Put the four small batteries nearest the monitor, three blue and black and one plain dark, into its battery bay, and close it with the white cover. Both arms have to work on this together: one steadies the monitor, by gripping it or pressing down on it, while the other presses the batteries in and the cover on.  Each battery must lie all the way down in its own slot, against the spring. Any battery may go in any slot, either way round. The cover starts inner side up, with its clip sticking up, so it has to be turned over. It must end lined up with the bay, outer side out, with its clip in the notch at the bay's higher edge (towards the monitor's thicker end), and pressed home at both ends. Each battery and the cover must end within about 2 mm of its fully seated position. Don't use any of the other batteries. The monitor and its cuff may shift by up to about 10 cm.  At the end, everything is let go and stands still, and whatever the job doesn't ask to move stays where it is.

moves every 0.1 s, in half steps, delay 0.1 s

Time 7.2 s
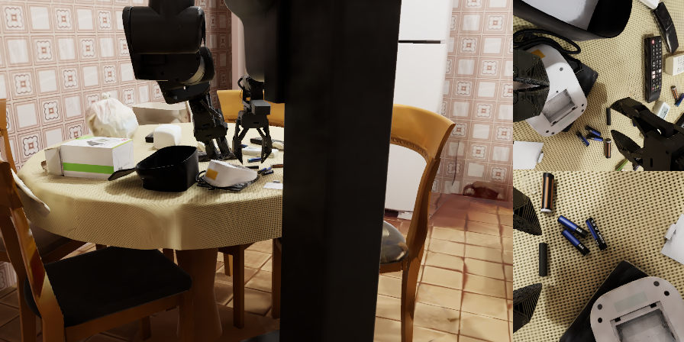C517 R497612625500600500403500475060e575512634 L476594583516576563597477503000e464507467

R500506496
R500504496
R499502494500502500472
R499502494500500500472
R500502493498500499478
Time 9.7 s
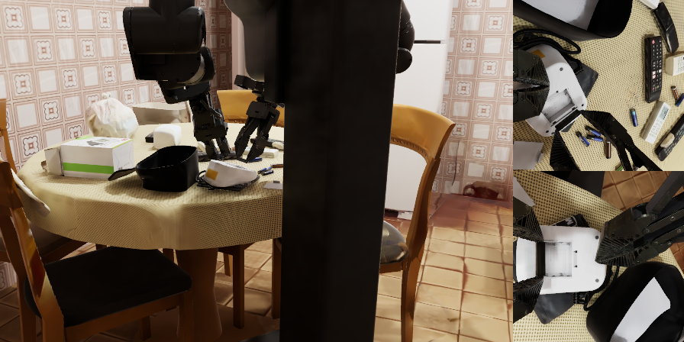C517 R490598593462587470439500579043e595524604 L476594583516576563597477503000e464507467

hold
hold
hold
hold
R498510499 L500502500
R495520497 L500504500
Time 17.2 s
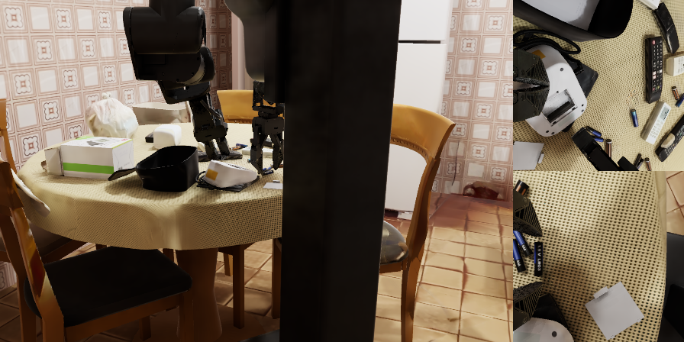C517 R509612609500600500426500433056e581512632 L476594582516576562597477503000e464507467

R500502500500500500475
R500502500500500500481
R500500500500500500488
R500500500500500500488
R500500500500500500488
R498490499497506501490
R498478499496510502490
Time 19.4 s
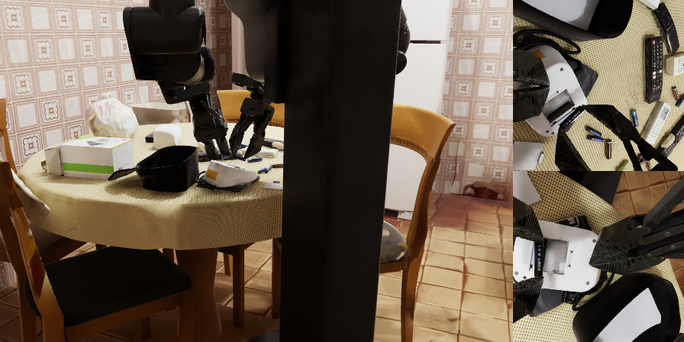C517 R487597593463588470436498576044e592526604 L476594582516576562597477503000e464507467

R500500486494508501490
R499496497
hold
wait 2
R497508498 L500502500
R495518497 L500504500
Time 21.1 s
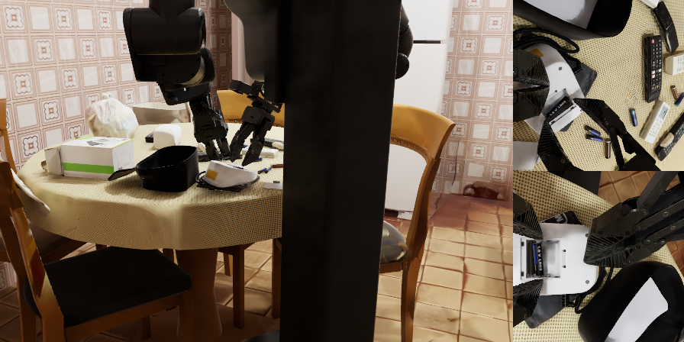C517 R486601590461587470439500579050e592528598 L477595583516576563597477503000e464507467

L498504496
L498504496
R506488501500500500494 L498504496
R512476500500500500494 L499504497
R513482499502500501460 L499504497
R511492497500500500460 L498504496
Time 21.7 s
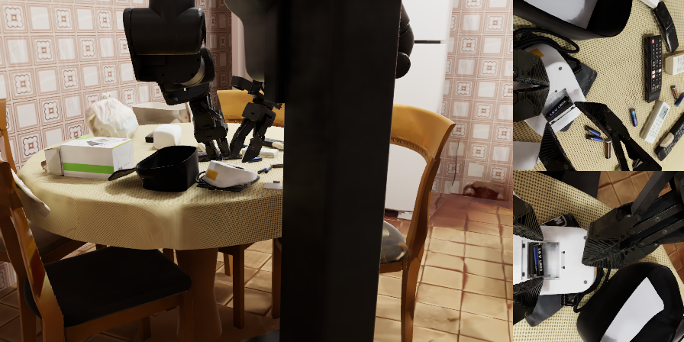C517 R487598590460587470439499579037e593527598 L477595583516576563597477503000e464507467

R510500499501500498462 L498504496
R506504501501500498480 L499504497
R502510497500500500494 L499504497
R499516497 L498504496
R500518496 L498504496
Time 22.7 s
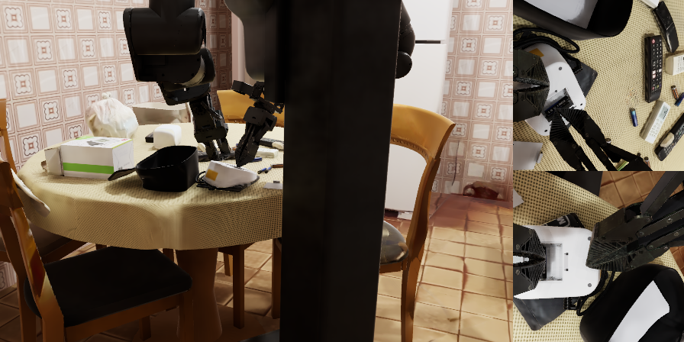C517 R488602590461587471439499579000e594527597 L477595583516576563597477503000e464507467

R506484499 L499500497
R508466503 L499496497
R507474504 L499496497
R504492505
R502500504
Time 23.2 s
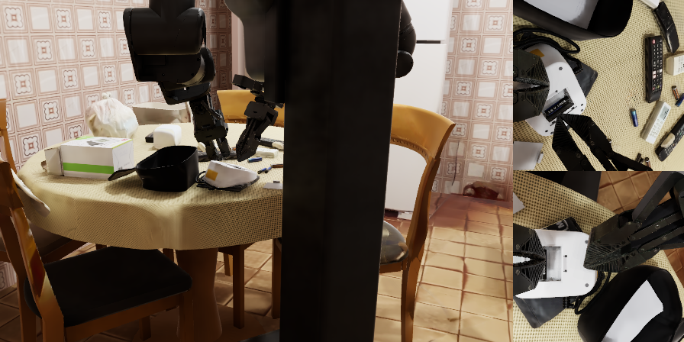C517 R488597590461587470438499579000e595526600 L477595583516576563597477503000e464507467

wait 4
R507494507507476500514
R513486513513452501508
R520490532519444503513
R524494541519444503508
R526500545518446502515
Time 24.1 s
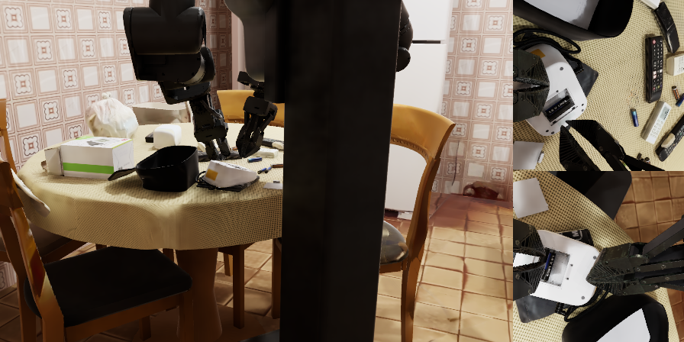C517 R492595593471590466413491549011e594522610 L477594583516576562597477503000e464507467

R525502544519446503512
R526504542519446503517
R526506542518444502513
R525508544519446500517
R522508544521446501512
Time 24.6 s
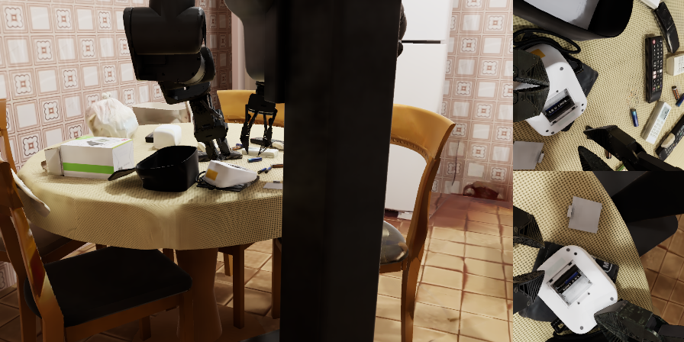C517 R499596601486594470401485498033e592515623 L476594583516576562597477503000e464507467

R522510540518444502517
R521512542518444502512
R518514539517446503515
R515514536517446503510
R516518534518444502506
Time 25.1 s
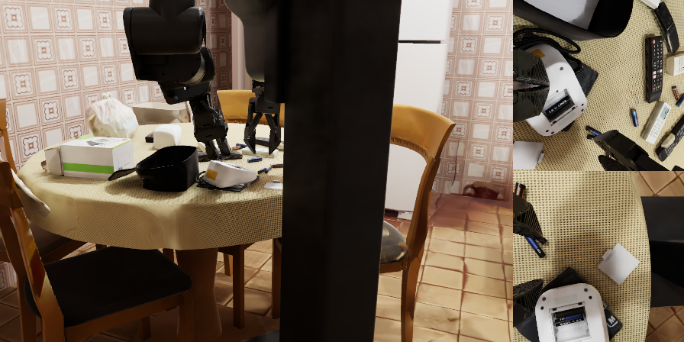C517 R506599611497598481417487446054e585510632 L476594583516576562597477503000e464507467

R514518530517444503500
R510524525517444503500
R510530522517444503500
R504524509515444502500e466506505
R501518503516446501500e467508500
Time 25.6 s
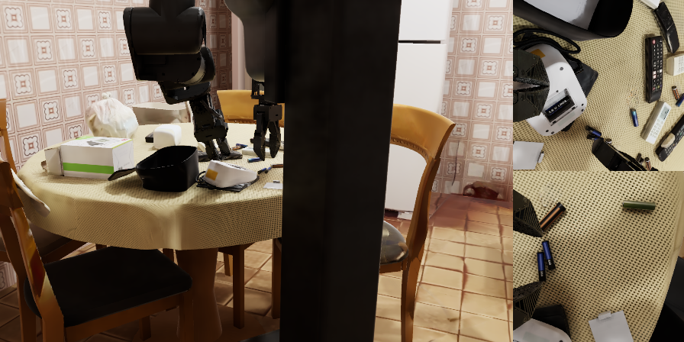C517 R510606618500600499460499408055e578508637 L476594583516576562597477503000e464507467

R494508494508470503500
R495500492500490500500
hold
R498500496
R500500496
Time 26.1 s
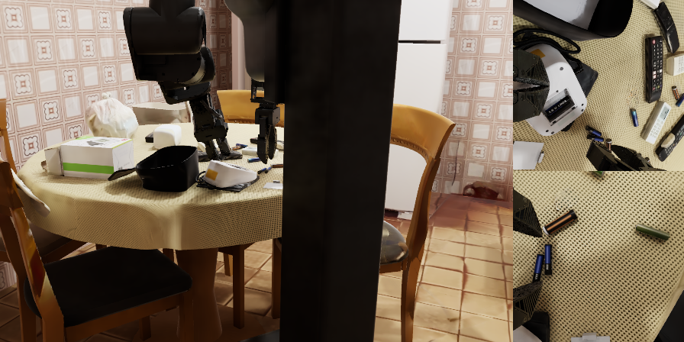C517 R509607618500600501468501405055e575509637 L476594583516576562597477503000e464507467

R500502496
R500502496
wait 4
R502514497 L500502500
R504528493500502500500
R503526495
R502516497
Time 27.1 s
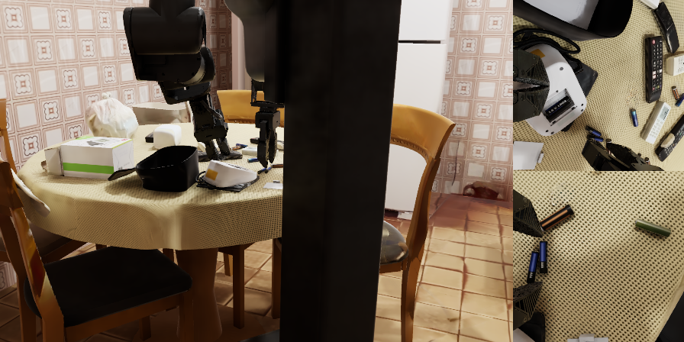C517 R509611616500600500468500405055e574510636 L476594583516576562597477503000e464507467

R500510500
R500506500
R498504496
R496504495
R498504496502500501495
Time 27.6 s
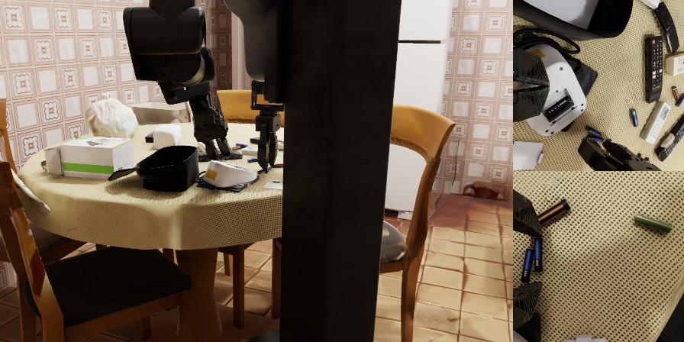C517 R509612615500600500468500405055e574511635 L476594583516576563597477503000e464507467

R498504499502500501495
R500502500500500500495
hold
R499502502500500500480
R497500501500500500481
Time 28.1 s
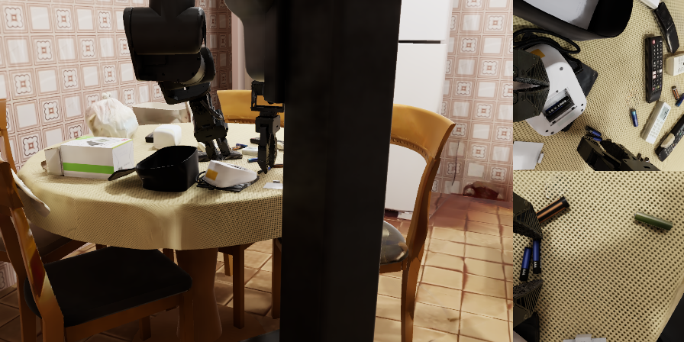C517 R509613615500600500468500405046e574511635 L476594583516576563597477503000e464507467

R499500502500500500485
R499500502500500500488
R501500503500500500488
R500500500500500500488
R500490500
R498482499
R494470494493522500490
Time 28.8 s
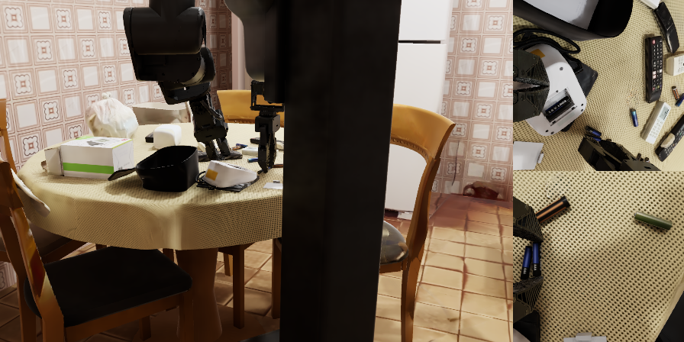C517 R509611615500600500468500405044e575511635 L476594583516576563597477503000e464507467

R492464490488544500490
R490466486485554498490
R488470478483556497490
R484474476483556497490
R485476472482556498490
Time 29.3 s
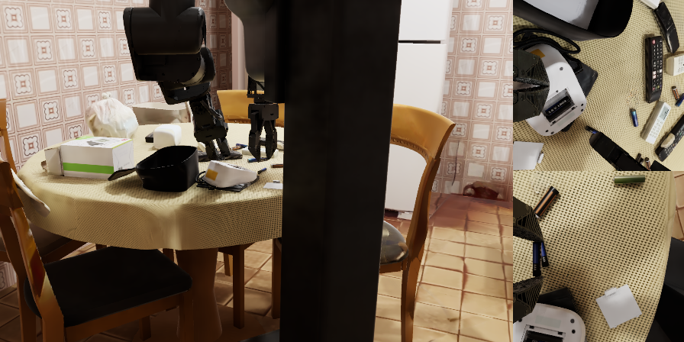C517 R504602611499599487428490431044e581512632 L476594583516576563597477503000e464507467

R484480469482556498490
R485480467482556498490
R482482465481556497490
R481484462481556497490
R479488461482556498490
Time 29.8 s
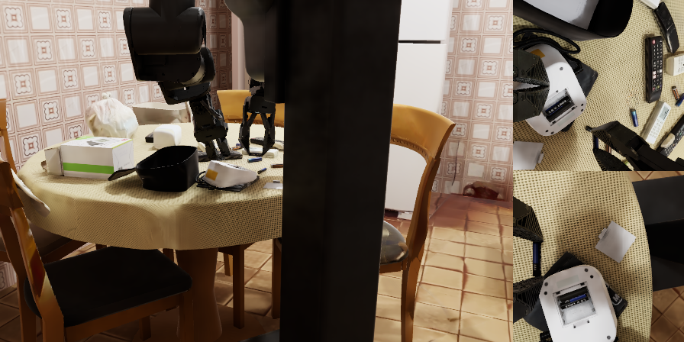C517 R498597604490596475403484480044e588516624 L476594583516576563597477503000e464507467

R481488459481556497490
R479490458481556497490
R473490457482554498490e512534436
R472494454479554499490e507536429
R472496454479556499490
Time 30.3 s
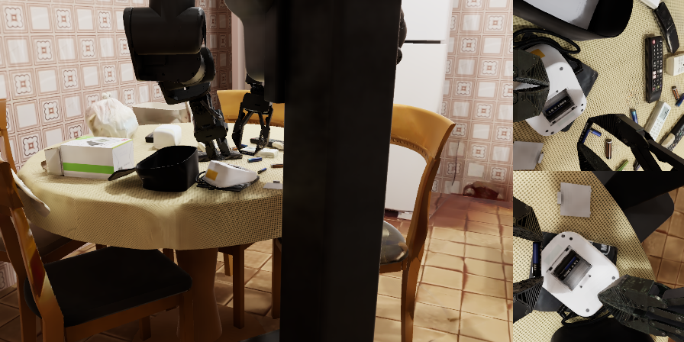C517 R492594597477592469406488533043e591522611 L476594583516576563597477503000e464507467

R473502457481556497490
R471506456481556500490
R478510467481556500490
R488512474479556499490
R496506483487532499490
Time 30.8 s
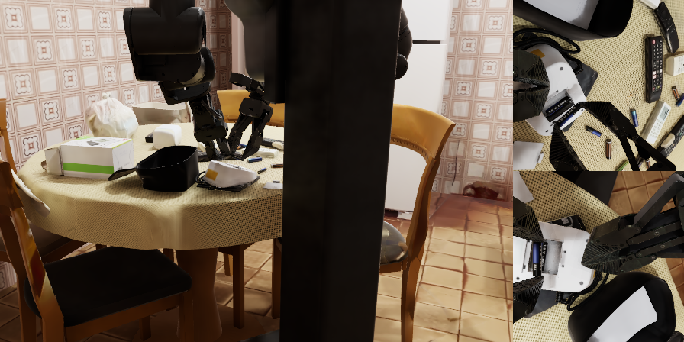C517 R486597591462588471436497577043e591529596 L476594583516576563597477503000e464507467

R501500484494508499490
hold
hold
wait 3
R494508494 L500502500
R489516491501500503490 L500504500
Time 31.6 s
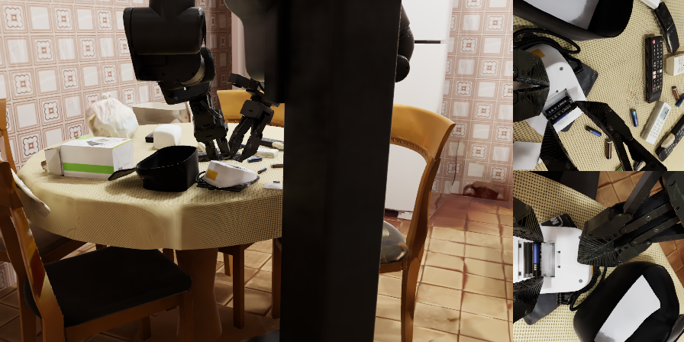C517 R485597589461587470439500579043e591530591 L476594583516576563597477503000e464507467

R491516492 L500506500
R497514493 L498506499
R498508496 L498506499
R499506497 L498506496
L498506496
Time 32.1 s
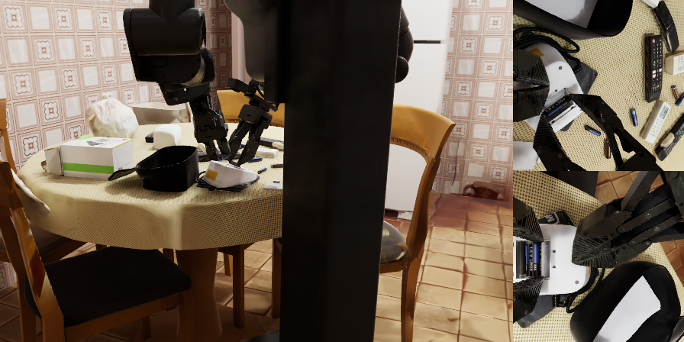C517 R484600588460587471439498579043e590530590 L477595583517576563597476503000e464507467

L498504496
R501502498500500500514 L498504496
R501502498500500500508 L498504496
R501502498498500499505 L498504496
L498504496
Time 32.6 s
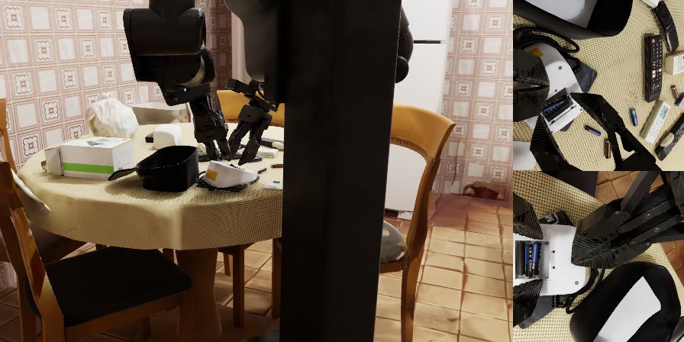C517 R484600588460587471439499579051e590530590 L477595583517576563597476503000e464507467

L498504496
L498504496
R500488507500500500494 L498504496
R501476513500500500494 L498504496
R499478516502500501460 L498504496
R500490514503500499460 L498504496
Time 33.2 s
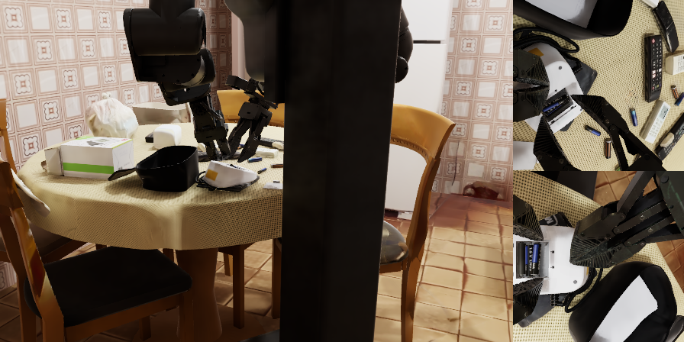C517 R484597589460587470439499579038e590530590 L477595583517576563597476503000e464507467

R505500510501500498462 L498504496
R506506509500500500480 L498504496
R504512505500500500494 L498504496
R503518499 L498504496
R499518494 L498504496
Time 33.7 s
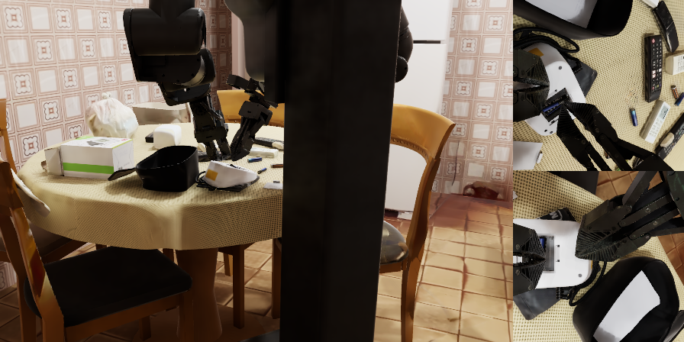C517 R484598591460587471439499579000e590530591 L477595583517576563597476503000e464507467

R497516493 L498504496
R499512494 L498504496
R502510497 L498504496
R502506497 L498504496
R502504497 L498504496
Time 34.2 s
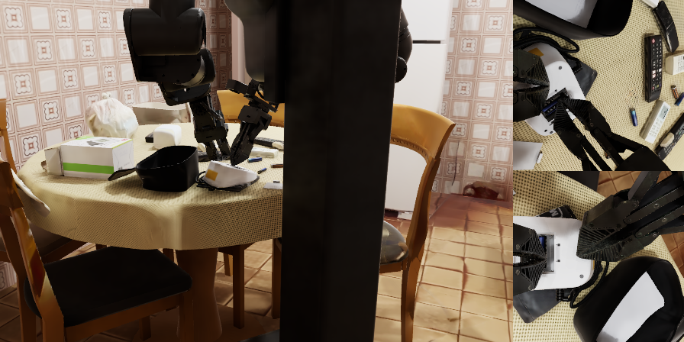C517 R484601591460587471439499579000e590530591 L477595583517576563597476503000e464507467

R506486499 L498502496
R509466501 L498498496
R507474504 L498498496
R503492502 L498498496
R503502502
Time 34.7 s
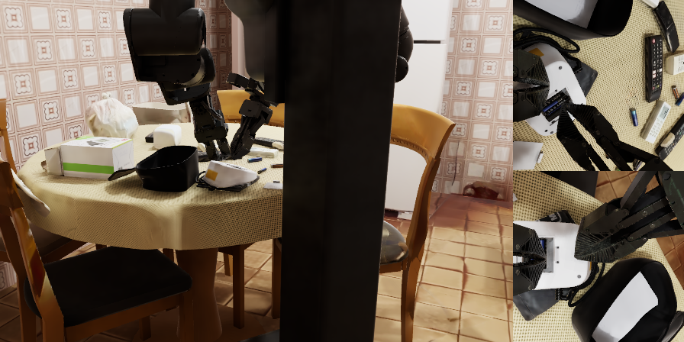C517 R485596590460587470439499579000e591530591 L477595583516576563597477503000e464507467

hold
hold
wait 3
R517492518500528500514
R531482534500554500514
R550490536497562501531
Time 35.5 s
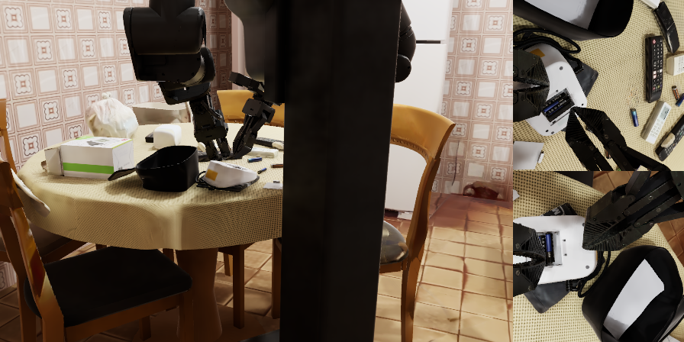C517 R489595597454587483461498592012e594528583 L477595583516576563597477503000e464507467

R556502542496562502525
R563516547496564500536
R561524545496564500526
R553538540494564501521
R551548539494564501511
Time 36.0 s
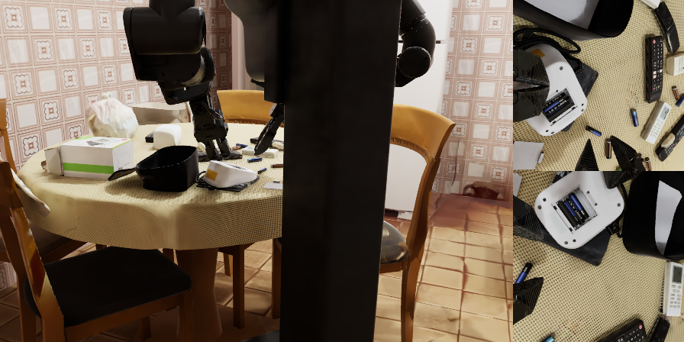C517 R502599611451587508512497599051e597525562 L477595583516576563597477503000e464507467

R533548518494564501505
R517542503494566501500
R500522488493538503500e461492452
R499508487494510501500e499498497
hold
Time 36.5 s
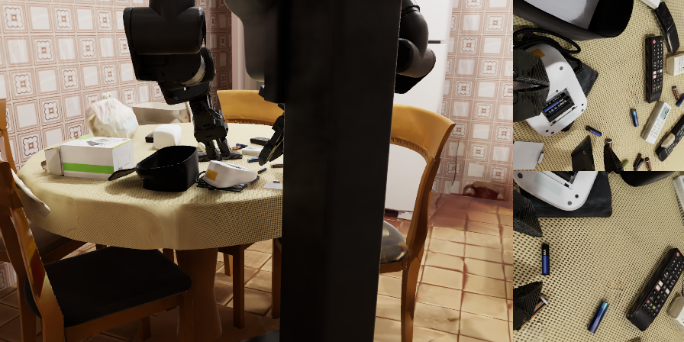C517 R507607614457587524550500587055e587522543 L477595583516576563597477503000e464507467

R496496502
R497498501
R497498501
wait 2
R492508502
R487518506500498500500
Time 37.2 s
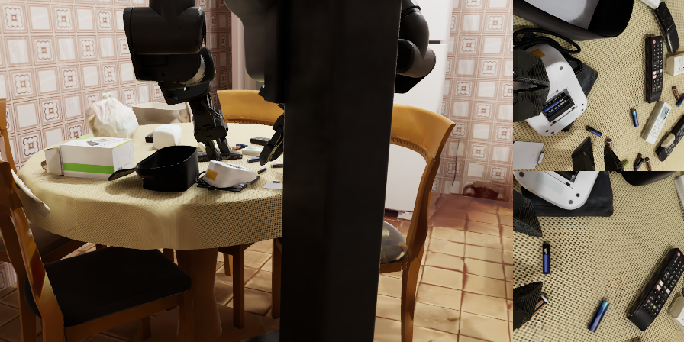C517 R506608615457587524549500587055e588523546 L476595583516576563597477503000e464507467

R487522506e509512531
R487518506e515512536
R496512507
R499508502
R501506498
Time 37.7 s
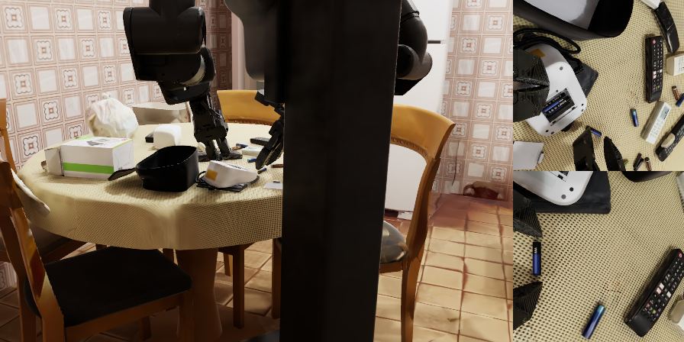C517 R504611616457587524549500587055e589525551 L476595583516576563597477503000e464507467

R500504500e520502524
R500504500500500500476e520502524
R502500504502498501476
R498500499500500500481
R502502497498500499488
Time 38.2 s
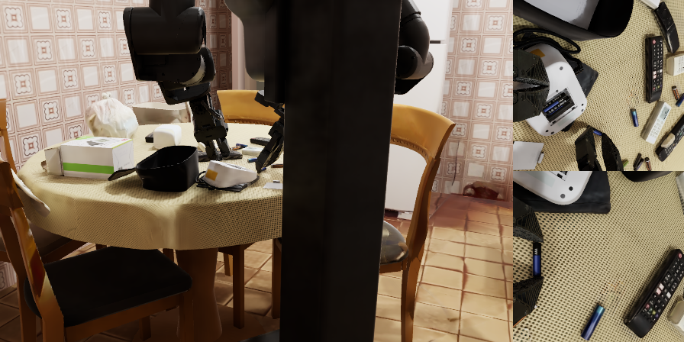C517 R504612616457587524548500587044e591526553 L476595583516576563597477503000e464507467

R498500499500500500488
R500500500500500500488
R498482496500490500490
R495464492500480500490
R482446484502462501490
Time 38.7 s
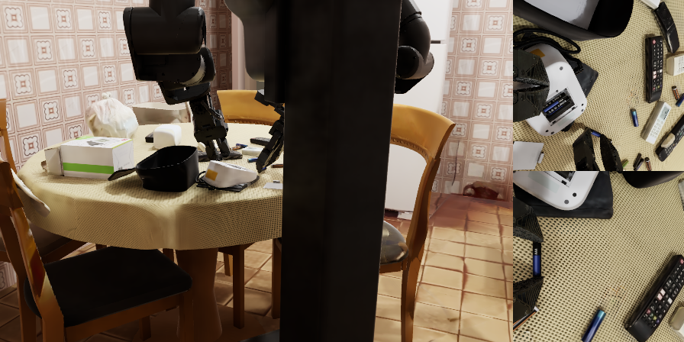C517 R503608614455587520543501590044e593526558 L476595583516576563597477503000e464507467

R472438469504446500490
R465442462506440501490
R459452456504440500490
R457464452506442499490
R450468452504440500490
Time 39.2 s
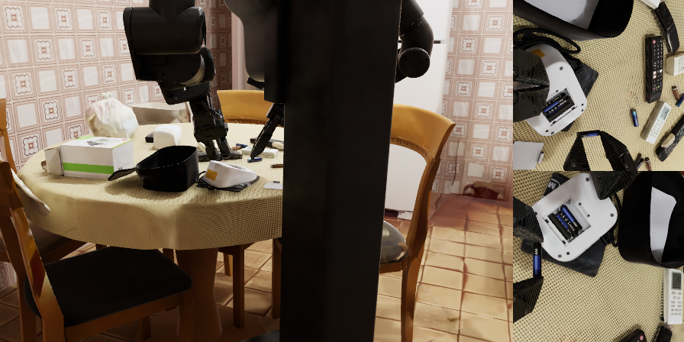C517 R494596600450587495493501600043e599526581 L476595583516576563597477503000e464507467

R449480449504440500490
R449492454507442500490
R460508466504442500490
R471516486505442503490
R490514508504468500490
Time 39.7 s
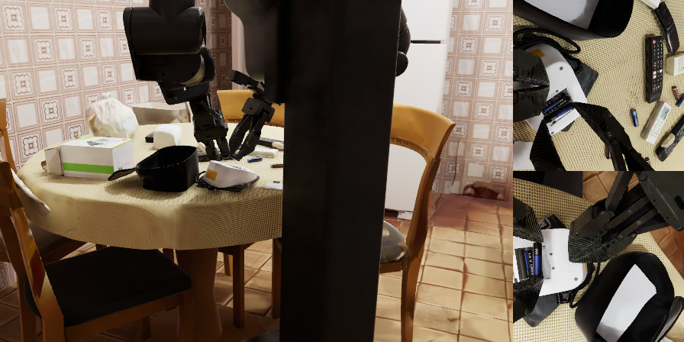C517 R484595586459586471442500581043e591527603 L476595583516576563597477503000e464507467

R499506513504492498490
hold
hold
hold
hold
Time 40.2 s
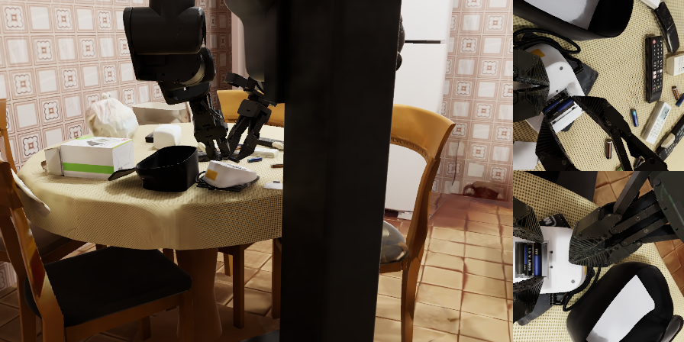C517 R484596588461587470439499579043e589526608 L476595583516576563597477503000e464507467

R494506499 L500502500
R492514495 L500504500
R492514495 L500506500
R493510496 L500508500
R498506496 L500508500
R498504496 L501508498
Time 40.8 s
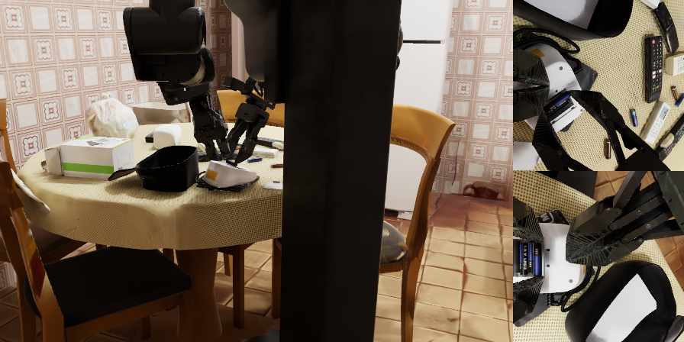C517 R482599587461587471439499579043e587526608 L476595583516576563597477503000e464507467

R499504497 L499506497
L499506497
R499500497500500500514 L499506497
R499500497500500500508 L499506497
R499500497500500500505 L499506497
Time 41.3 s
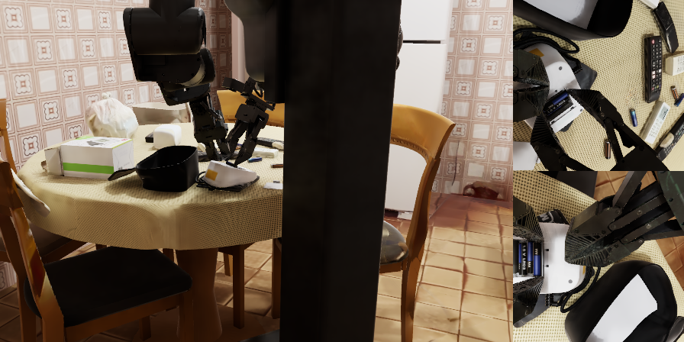C517 R482599587461587471439499579050e587527607 L476595583516576563597477503000e464507467

L499506497
L499506497
L499506497
R506488499500500500494 L499506497
R513476499500500500494 L499506497
R514480497500500500460 L499506497
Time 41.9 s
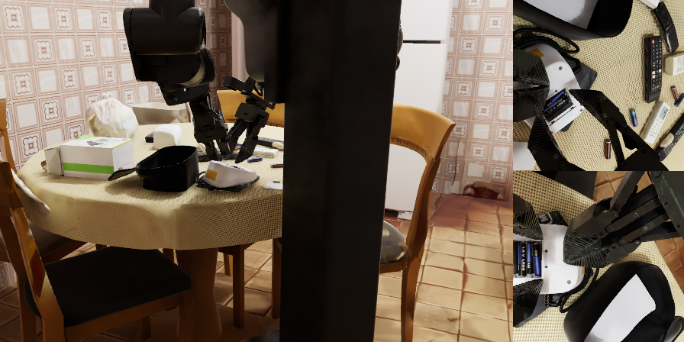C517 R483597587461587471439499579047e588526607 L476595583516576563597477503000e464507467

R513492499500500500460 L499506497
R510502499500500500462 L499506497
R508506503500500500480 L499506497
R503512502500500500494 L499506497
R502518501 L499506497
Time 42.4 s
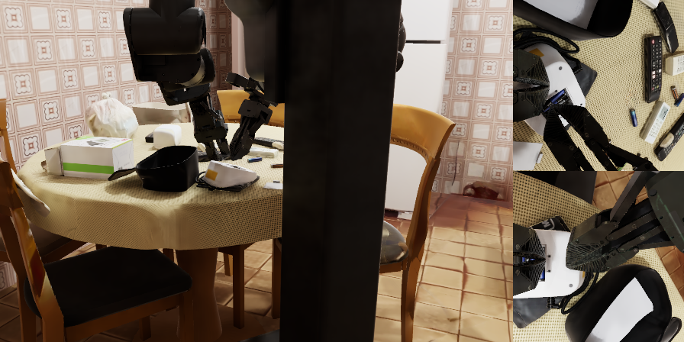C517 R484597587460587471439498579000e589526607 L476595583516576563597477503000e464507467

R499518497 L499506497
R498514496 L499506497
R499510497 L499506497
R501510498 L499506497
R501510498 L499506497
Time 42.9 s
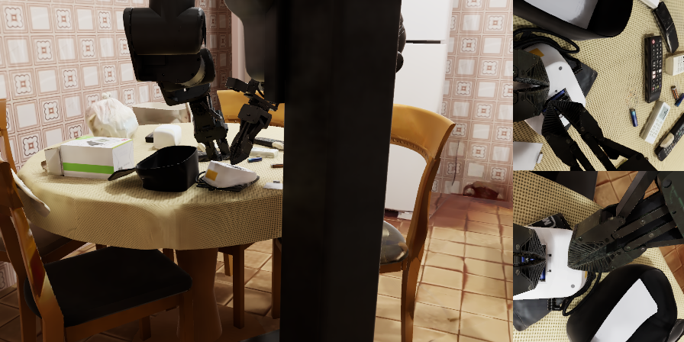C517 R484599586460587471439498579000e589526607 L476595583516576563597477503000e464507467

R501506498 L499506497
R504484500 L499502497
R508464503 L499498497
R506472506
R502492508
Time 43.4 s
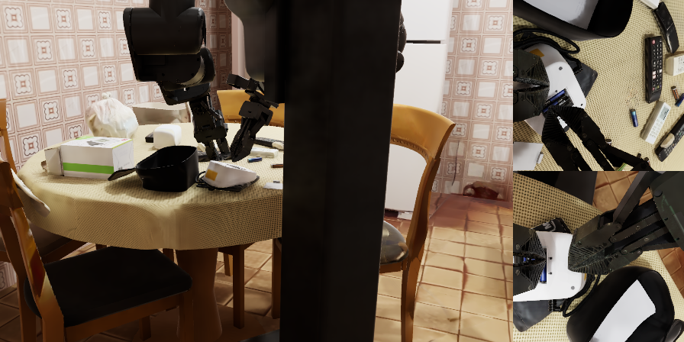C517 R485596586460587471439499579000e590525607 L476595583516576563597477503000e464507467

R504502505
R502500504
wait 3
R508492510500500500525
R517484518500500500525
R523490527501500498540
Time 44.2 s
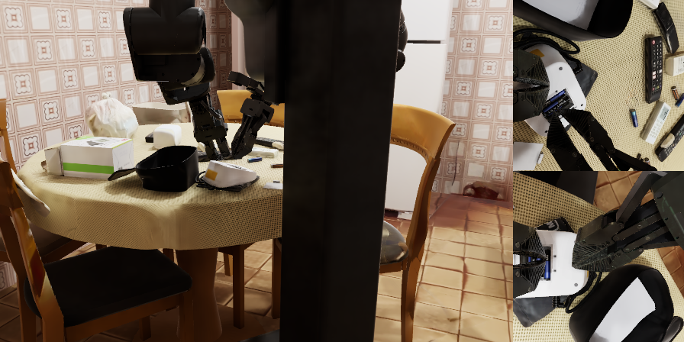C517 R486594588460587471439499579016e592524608 L476594583516576563597477503000e464507467

R528500527501500498534
R525504525500500500540
R522506521498500499529
R514506511498500499517
R507504504500502500507
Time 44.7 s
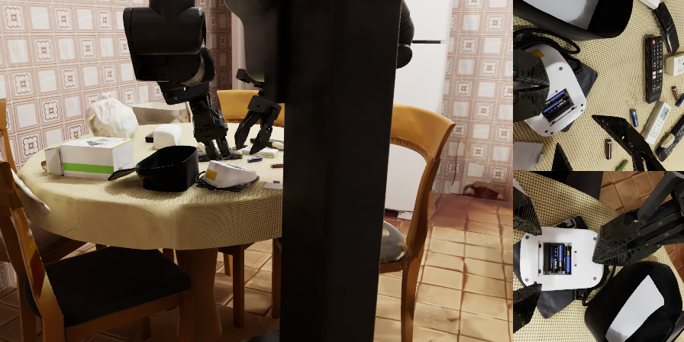C517 R491594594461587471439499579065e597521610 L476595583516576563597477503000e464507467

R504502498
R502502497
hold
hold
R511486516486496519500 L506490501500504500500
R518470535473494540500 L511480502500506500500
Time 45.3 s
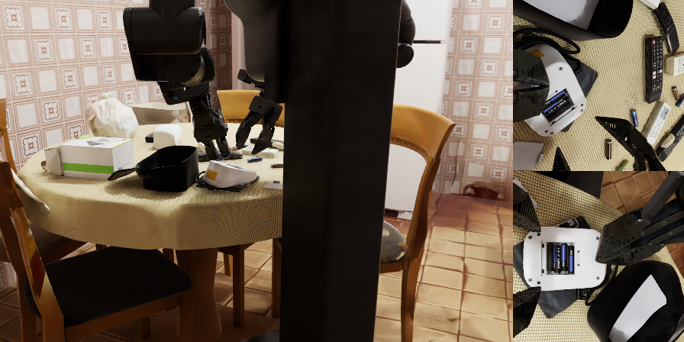C517 R490590593451578462436498577067e601517611 L476594582517577561597477502000e459509469

R538460585472500541500 L530476512500530507514
R532444596470498540500 L549474519500554514508
R520434604472498541500 L554474534505562515513
R508430600471498543500 L558480536505564515509
R496426597470498545500 L560488533505564515515
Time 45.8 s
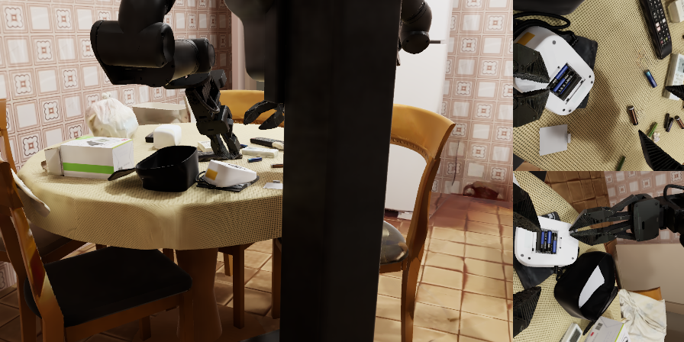C517 R495574612430542442434495575067e606512612 L486594581530583547592488462013e444515480

R488424594471498546500 L560490535505564515512
R483440572470498547500 L557498529503564514516
R481456552469498546500 L557500529505564515512
R482482524481500526500 L554506527504566517516
R484494511497504508500 L555508525502566515512
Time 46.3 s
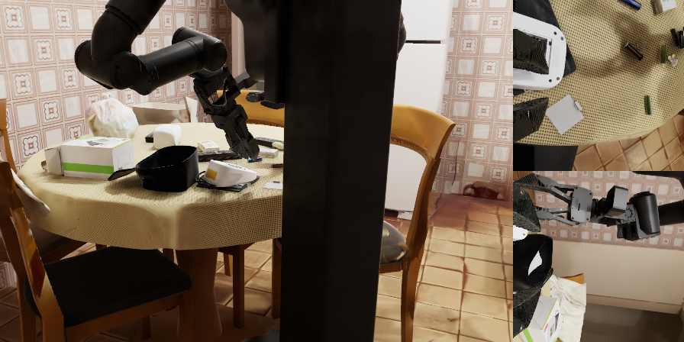C517 R494560627425499434435490575067e590522614 L500596584539588525558497419034e426525512

R497496505 L551512527504566517508
L550516522501566517500
L545524519501566517500
L542528519504566517500
Re501492513 L526524511501566517500
